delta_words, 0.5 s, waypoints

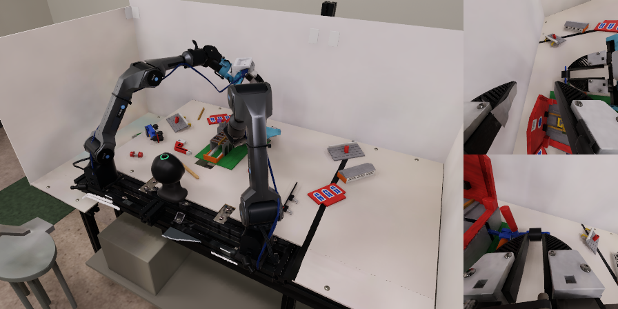R 147 635 1057, 56 41 72, 82 -35 -45, 24. L 106 523 1158, 80 59 -6, -32 35 -88, 69. Camera 840, 0 57 82, 100 0 0

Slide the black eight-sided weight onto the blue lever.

R left 1 up 1 ccw 1 open 12 L left 21 up 10 away 15 tipnear 3 ccw 7 tipleft 3 close 40
